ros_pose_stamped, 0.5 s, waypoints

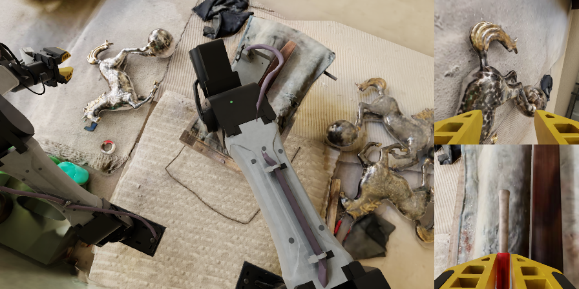R 397 51 299, 61 -1 -79, -10 -99 -7, 9. L 384 625 127, 80 -3 -60, 60 -3 80, 40. Camera 144 5 782, 24 10 -97, 37 -93 0
right_pose: {position: {x: 0.3967, y: 0.0509, z: 0.2991}, orientation: {x: -0.945, y: 0.061, z: -0.322, w: 0.018}}
right_gripper: {position: 0.0095}
left_pose: {position: {x: 0.3845, y: 0.6249, z: 0.1265}, orientation: {x: 0.647, y: 0.617, z: 0.312, w: 0.320}}
left_gripper: {position: 0.0399}

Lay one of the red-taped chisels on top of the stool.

right_pose: {position: {x: 0.4463, y: 0.0524, z: 0.2702}, orientation: {x: -0.943, y: 0.092, z: -0.319, w: 0.016}}
right_gripper: {position: 0.0000}
left_pose: {position: {x: 0.3844, y: 0.6248, z: 0.1267}, orientation: {x: 0.648, y: 0.617, z: 0.311, w: 0.320}}
left_gripper: {position: 0.0401}
